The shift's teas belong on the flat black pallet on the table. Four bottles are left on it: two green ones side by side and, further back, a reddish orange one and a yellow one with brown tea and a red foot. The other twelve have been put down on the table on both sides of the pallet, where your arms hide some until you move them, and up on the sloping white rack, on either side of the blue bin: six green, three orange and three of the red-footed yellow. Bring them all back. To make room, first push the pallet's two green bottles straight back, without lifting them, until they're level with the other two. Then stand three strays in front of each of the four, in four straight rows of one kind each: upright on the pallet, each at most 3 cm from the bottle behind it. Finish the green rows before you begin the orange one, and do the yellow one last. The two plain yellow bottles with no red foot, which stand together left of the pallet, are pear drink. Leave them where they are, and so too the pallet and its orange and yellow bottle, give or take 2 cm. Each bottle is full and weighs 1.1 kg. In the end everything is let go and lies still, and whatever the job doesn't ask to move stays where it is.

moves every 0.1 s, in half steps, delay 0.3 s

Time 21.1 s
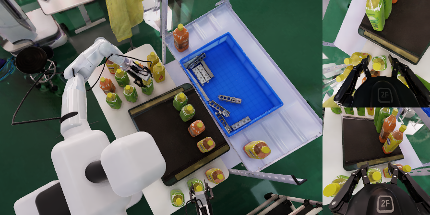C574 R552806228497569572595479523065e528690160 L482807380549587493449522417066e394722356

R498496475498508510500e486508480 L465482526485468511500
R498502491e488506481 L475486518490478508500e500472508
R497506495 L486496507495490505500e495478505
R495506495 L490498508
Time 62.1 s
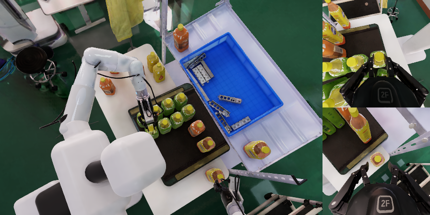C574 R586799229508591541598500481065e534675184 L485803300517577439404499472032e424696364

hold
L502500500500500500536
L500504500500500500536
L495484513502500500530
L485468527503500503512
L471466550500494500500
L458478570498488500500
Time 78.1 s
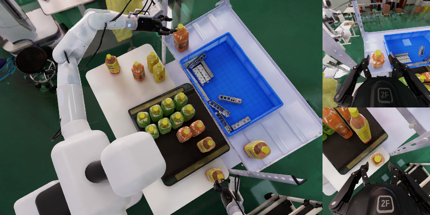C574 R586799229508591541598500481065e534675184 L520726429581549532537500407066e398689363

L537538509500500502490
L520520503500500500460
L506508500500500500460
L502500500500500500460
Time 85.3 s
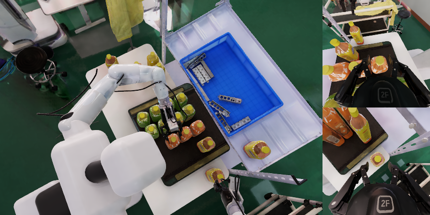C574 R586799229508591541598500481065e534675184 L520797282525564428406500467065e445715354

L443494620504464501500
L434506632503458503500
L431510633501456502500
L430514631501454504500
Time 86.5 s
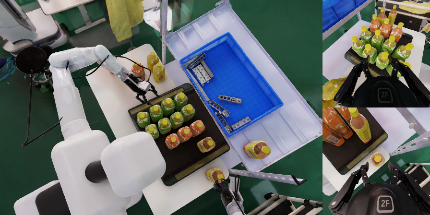C574 R586799229508591541598500481065e534675184 L492791342565565462449500414066e386699359

L422520623500454506500
L419520624500454506500
L422518623502456507500
L424516621502456507500
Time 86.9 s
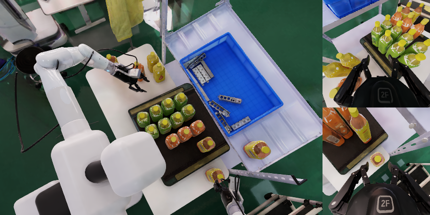C574 R586799229508591541598500481065e534675184 L479794370573567487483499401066e376691355

L426514620500456506500e499480498
L433512611500460506500e502486500
L429524593498464508500
L446518569499474506500
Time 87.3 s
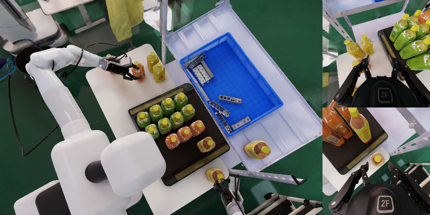C574 R586799229508591541598500481065e534675184 L466795395572569511516499401066e372687352

L464508553501480504500
L482506524501492502500
L490504506
L494504500
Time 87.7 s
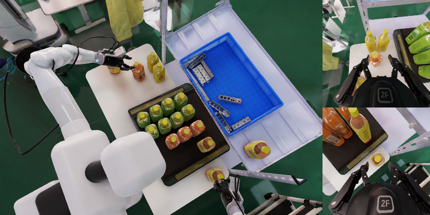C574 R586799229508591541598500481065e534675184 L455797413565571527539499408066e373686352

L496502499
L496502501
L496504501
L496502501
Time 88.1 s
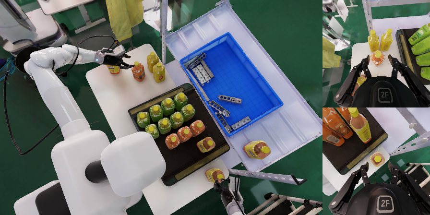C574 R586799229508591541598500481065e534675184 L454798415565571528541499409066e373686352

L497502497
hold
hold
hold
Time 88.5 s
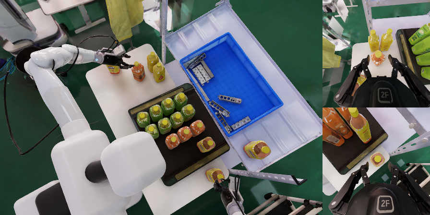C574 R586799229508591541598500481065e534675184 L454798415564571528541500409066e373686352

hold
L510518502
L519534507
L531548510498500500492
L536556513500500500492
L535548509500500500487
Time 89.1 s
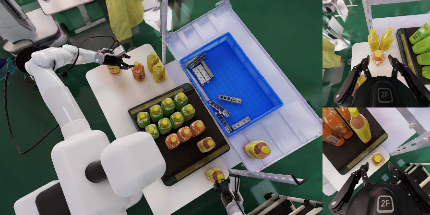C574 R586799229508591541598500481065e534675184 L454800415564571528540500408066e374687353

L526540504498498500491
L513522505498498500460
L504510501500500500460
L502502500500500500460
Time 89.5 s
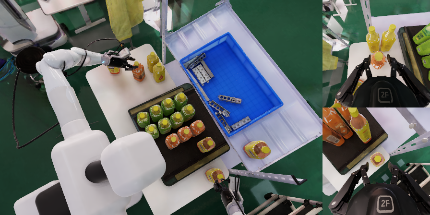C574 R586799229508591541598500481065e534675184 L459808417564571528540500408056e379695356

L500500500500500500470
L500500500500500500470
L502500500500500500470
hold
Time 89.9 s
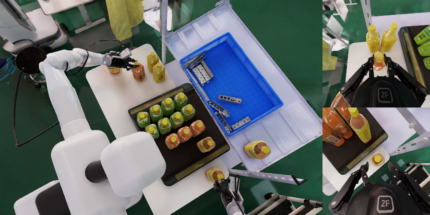C574 R586799229508591541598500481065e534675184 L461811418564571528541500409031e381697357

hold
hold
hold
L500482500
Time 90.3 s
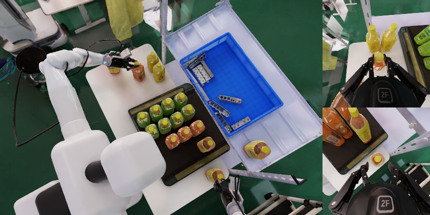C574 R586799229508591541598500481065e534675184 L461811418564571528541500409031e381697357

L500464500
L501450490500506498490
L505438489503512495490
L502440461503524495490
L495448437501532496490
L489454413501542496490
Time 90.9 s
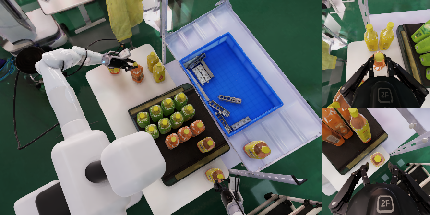C574 R586799229508591541598500481065e534675184 L459808414563573525537499407031e378693356

L488456400501548496490
L485462389499552496490
L484464385499554496490
L490466386499552496490
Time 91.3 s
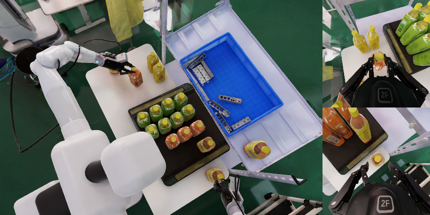C574 R586799229508591541598500481065e534675184 L457800398568573508511500401031e376690355

L492466383499554496490
L494468383500554494490
L496472384500554494490
L494478383497554495490
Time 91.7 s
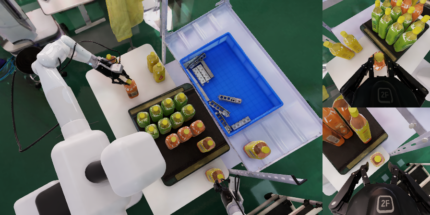C574 R586799229508591541598500481065e534675184 L451797377566573484477499403031e376691355

L495480381498556493490
L499482382498556493490
L496482384497556495490
L498482386497556495490
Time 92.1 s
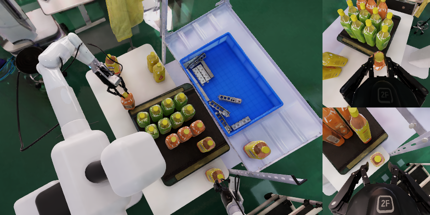C574 R586799229508591541598500481065e534675184 L446795350552573456437498422031e378694356

L501484391497556495490
L507488399497554495490
L512490404497552495490
L529492410497550495490
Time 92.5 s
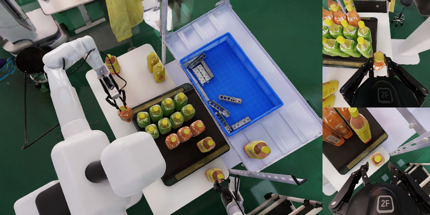C574 R586799229508591541598500481065e534675184 L442794328531573439412498452031e383697358

L542494414497550495490
L565494405497552495490
L578494394497554495490
L583490383495548495490
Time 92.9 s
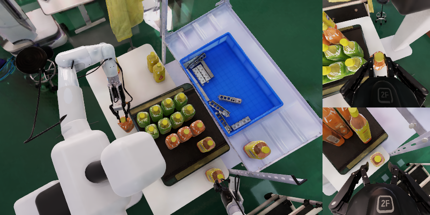C574 R586799229508591541598500481065e534675184 L444795310509573432401498485031e396703361

L578490379495540497490
L572488388496528499490
L571488400496516499490e614490467
L577486424497506497490e588482471
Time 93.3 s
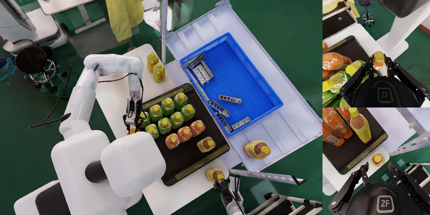C574 R586799229508591541598500481065e534675184 L458796291488572432401499516031e424709362

L584480445499498498490
L602480464499490498490
L608478474496488499490
L599482484496488499490
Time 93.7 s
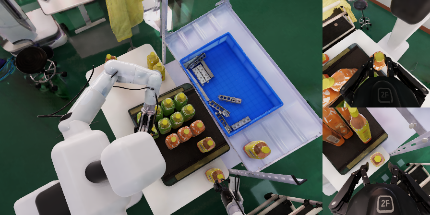C574 R586799229508591541598500481065e534675184 L472796275482572433403498525031e446710355

L584486486497490497490
L552496488496492499490e533490477
L532506489496496499490e523494483
L515512491
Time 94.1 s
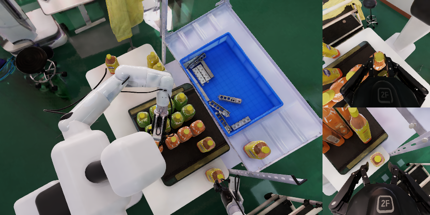C574 R586799229508591541598500481065e534675184 L492795273488573432401499516031e458709348

L511512490
L501508488
L501508490
L502500492
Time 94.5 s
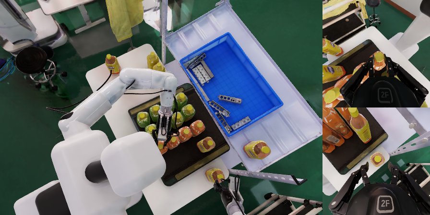C574 R586799229508591541598500481065e534675184 L498799273490573432401499514031e462709345

L502494492
L502492492
L502492492
L502492492
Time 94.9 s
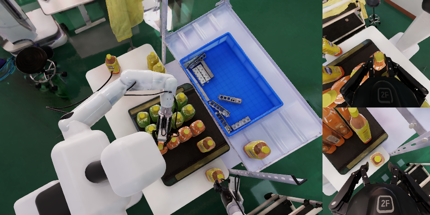C574 R586799229508591541598500481065e534675184 L498801272490572432401499514031e462710344

L502492492
L502492492
L501492494
L503494497
L502496499
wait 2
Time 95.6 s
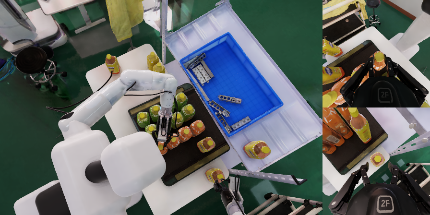C574 R586799229508591541598500481065e534675184 L498801272490572431401500514031e462711344

hold
hold
hold
Re499496498
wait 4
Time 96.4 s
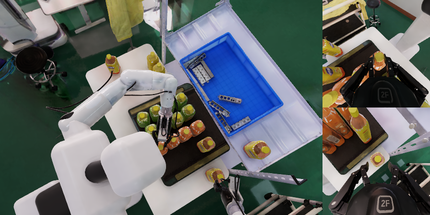C574 R586799229508591541598500481065e534675184 L498800271490572431401500514031e462710344

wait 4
R502518509 L500502500500500500536
R504536516 L500504500500500500536
R502554523500500500493 L499508504502500500531
R504562526500500500493 L495516511504500501512
R501554521500500500486 L495516511
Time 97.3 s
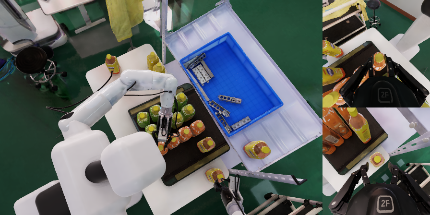C574 R587801230508591541598500481065e535677184 L498799270491571430401500514044e462710344

R500540515500500500490 L495516511
R502520509500500500460 L495516511
R501506504500498500460 L496510507e502492500
R500500502500498500460 L497506503e502492500
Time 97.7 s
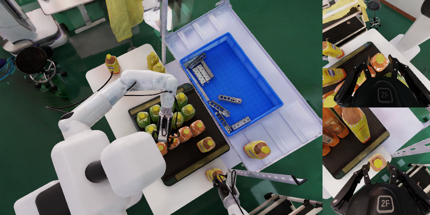C574 R587812234508591541598500480054e536685188 L499799270491571430401501514066e463710344

R500500502500500500471
R500500502500500500471
R500500502500500500471
hold
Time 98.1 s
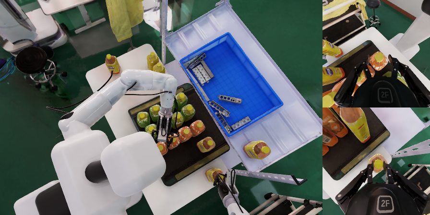C574 R587814234508591541598500480030e537687188 L498800271490572431401500514066e463710344

hold
hold
hold
R500482502 L503480513
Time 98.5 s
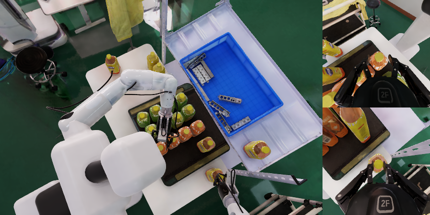C574 R587814234508591541598500480030e537687188 L498800271490572431401500514066e463710344

R500466502 L504460524
R498440501502498499490 L492460548500488500500
R502418507503496497490 L480468563500478500500
R496422509503494497490 L456484594502462500500
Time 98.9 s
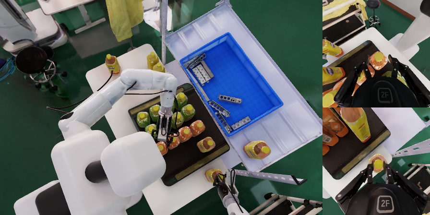C574 R586813233507591540598501481030e536685188 L498798273490572431401500514066e461708346

R484434513502492499490 L443490611502450499500
R465448530502490499490 L431500625504444499500
R458458543502490499490 L428504628506442501500
R447468565502488499490 L422508629505440503500
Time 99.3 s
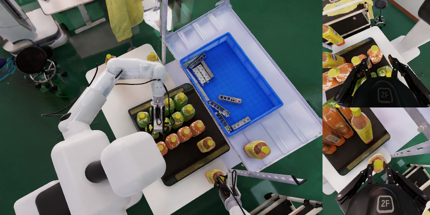C574 R585802233507591540599500483030e535676187 L494793283500572430400499500066e448704355

R439476577502486499490 L421510626505440503500
R432486590502486499490 L419510624505440503500
R429490600502486499490 L420508622503440503500
R444494599503488497490 L419510624501440502500
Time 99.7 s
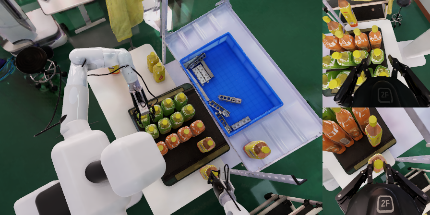C574 R572795242503591541600501492030e532665189 L479793310529574439410500457066e404699363

R457496598503490497490 L417512624501440502500
R472500579e489492567 L417512625500440502500
R475504566e490496557 L415512623498440500500
R484514539502504500490 L415512623499440498500
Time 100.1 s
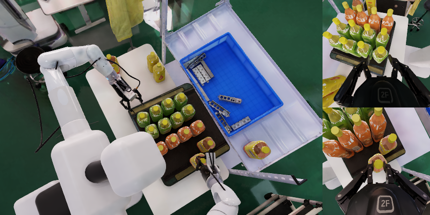C574 R559795257499591541600501501030e530659198 L467794331548575454430500428066e378694356

R493520521 L415510623497440497500
R501518511 L421508624498440493500e465498468
R504516509 L424506621499442489500
R504510509 L420510620501442490500
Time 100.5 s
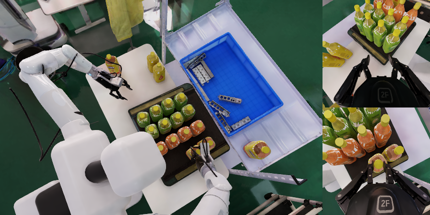C574 R553797269499591541600500503030e528659209 L451796355563574476465500406066e364689346

R506506510 L426504622503442486500
R508500510 L430502623503442486500
R508494510 L427502624505442487500
R506492508 L426502622507444487500
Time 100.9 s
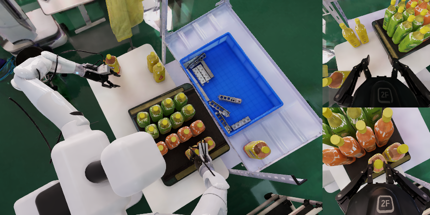C574 R552803270499591541600500503030e530663209 L433798382572569507511499401066e356692338

R506492508 L423504619505444489500
R506492510 L429504610504446491500
R504492509 L438504600506452493500
R504494507 L455502573503464497500
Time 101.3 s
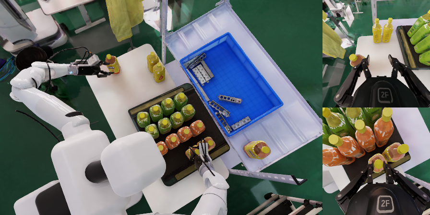C574 R553803270499591541600500503030e530663209 L418799407568562538549500413066e350700330

R503496505 L468500554503474497500
R503496503 L485500525502488499500e496512491
R501496502 L494500507
R502498500
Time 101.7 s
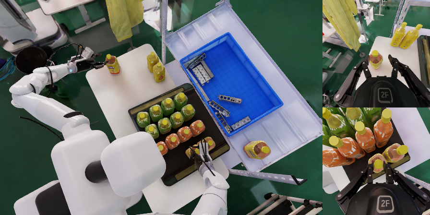C574 R553803271499591542600500502030e530663209 L406800425555559559573500432066e347704325

hold
hold
hold
R500502500500500500537 L508514510
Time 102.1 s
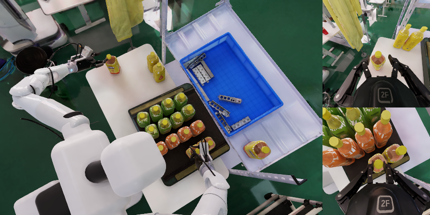C574 R553802271500591542600499502030e530663209 L405800427554558561576500434066e347706324

R500504500500500500537 L516530518
R499506498500500500531 L528542528500500500492
R496510491498500501512 L536546536500502498492
R494510490 L535536534500502498487
R492510490 L531522531503500497491
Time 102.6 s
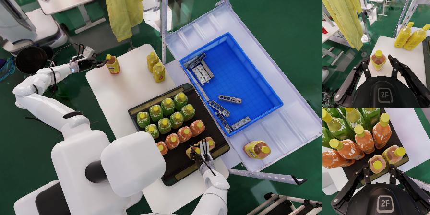C574 R554801272500590543600499502058e530663209 L406805429553559561576500435065e349709326

R492510490 L522508518502500499460
R492510490 L511500507500500498460
R496508493 L504498501500502500460
R497504497 L502498500500502500470
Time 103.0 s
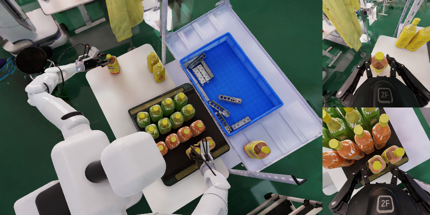C574 R554801272500590543600499502064e530663209 L411812434553559561576500435047e355717331

R497502497 L502498500500500500470
L502498500500500500470
hold
hold
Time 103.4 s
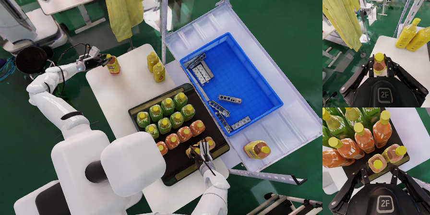C574 R554803271499591542600500502064e530663209 L412812435553559561575500434031e356718332

hold
hold
R505476497504500501500 L502480500
R510452492508498500500 L502462500
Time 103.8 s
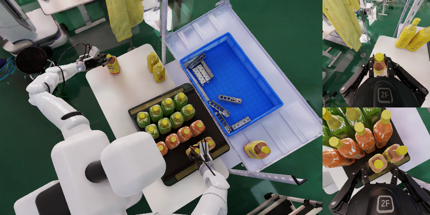C574 R553803271499591542600500502064e530663208 L412812435553559561575500434031e355717331

R515418489514498501500 L512444493502504499490
R513398489520500503500 L522436485502510499490
R516390502527500501500 L537436458500522498490
R515390512531500502500 L547434438500528498490
R528402538532504498500 L564430419500536498490
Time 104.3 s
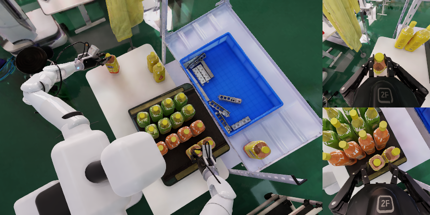C574 R554794270498588547600501503064e529659202 L411807433553559561575500434031e353712331

R543414558533508494500 L571428408500540500490
R557424576533512492500 L570432404500542500490
R572432582532514489500 L568434404500542500490e501454504
R582438583530518489500 L568434402500542500490
